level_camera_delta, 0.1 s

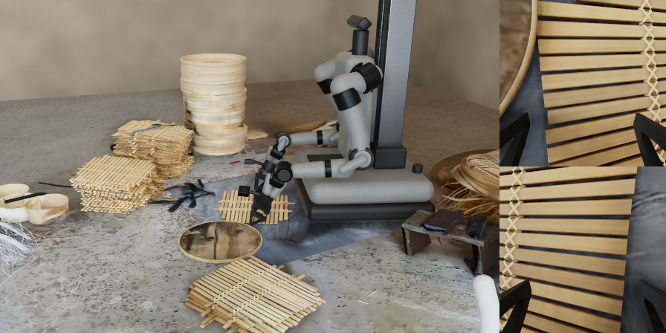R 32 881 2122, -48 83 -29, -5 31 95, 89. L 16 878 1848, -44 83 36, 15 -32 93, 88. Base. Camera 908, 0 34 94, 100 0 0

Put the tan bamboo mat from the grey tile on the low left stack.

R498499491500500500501 L499499511500500500501 B500500500
